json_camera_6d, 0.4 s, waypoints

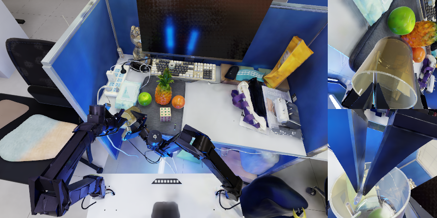R -172 41 895, -68 -69 24, 46 -66 -60, 76. L -192 57 876, 47 -8 88, 59 -72 -38, 5. Camera 902, 1 -54 -84
{"right": {"position": [-0.172, 0.041, 0.895], "rotation": [-0.572, 0.296, -0.765, 0.461, -0.656, -0.598], "gripper": 0.076}, "left": {"position": [-0.192, 0.057, 0.876], "rotation": [-0.659, -0.694, 0.289, 0.586, -0.715, -0.380], "gripper": 0.005}}

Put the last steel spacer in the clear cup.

{"right": {"position": [-0.172, 0.041, 0.895], "rotation": [-0.572, 0.296, -0.765, 0.462, -0.655, -0.598], "gripper": 0.035}, "left": {"position": [-0.187, 0.047, 0.888], "rotation": [-0.673, -0.687, 0.272, 0.579, -0.720, -0.383], "gripper": 0.000}}
